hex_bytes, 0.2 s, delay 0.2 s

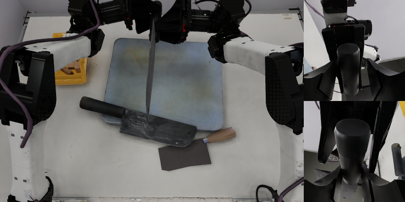R -4 479 434, -100 -9 1, -9 98 16, 31. L 0 469 483, 98 -12 14, -9 -98 -15, 55. Camera 736, -2 90 43, 100 3 0

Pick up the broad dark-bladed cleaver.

800800800800800800FFF7FC8088068008008006B1
